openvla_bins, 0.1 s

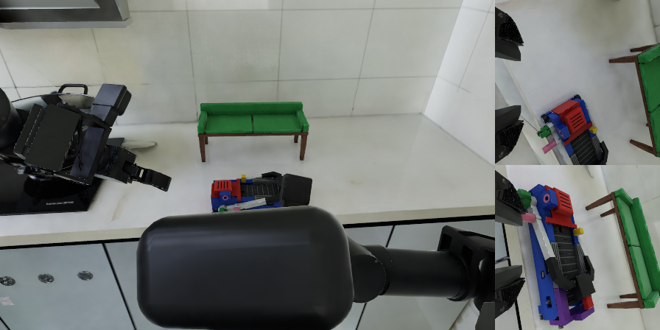R 32 120 724, -18 -12 98, 96 18 20, 50. L -209 38 666, 26 30 92, 93 17 -32, 55. Camera 562, 0 -83 -55

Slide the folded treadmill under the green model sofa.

129 128 128 129 133 122 156 118 129 126 128 132 131 173
